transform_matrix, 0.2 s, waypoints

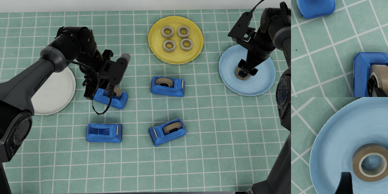R 403 -347 63, 1 0 -100, 80 -60 0, 72. L 328 71 80, -10 -32 -94, -93 37 -3, 12. Camera -1 0 858, 35 -3 -93, -3 -100 3
right matrix: 0.604 0.797 0.006 0.403 0.797 -0.604 0.002 -0.347 0.005 0.004 -1.000 0.063; gripper: 0.072
left matrix: -0.356 -0.929 -0.100 0.328 -0.871 0.369 -0.323 0.071 0.337 -0.028 -0.941 0.080; gripper: 0.012

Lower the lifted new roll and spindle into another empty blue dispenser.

right matrix: 0.603 0.798 0.006 0.403 0.798 -0.603 -0.001 -0.347 0.003 0.005 -1.000 0.063
left matrix: -0.345 -0.932 -0.112 0.327 -0.876 0.363 -0.317 0.072 0.336 -0.011 -0.942 0.080; gripper: 0.001
